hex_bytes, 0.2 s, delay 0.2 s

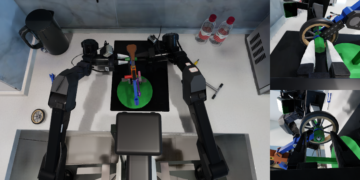R 4 796 439, -99 5 -12, 2 98 20, 40. L -52 793 433, 99 15 8, 8 1 -100, 16. Camera 929, -1 95 32, 100 1 0

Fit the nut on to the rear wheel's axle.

80E7F07F780E80E7F9FFF8067FD802800800800FFF
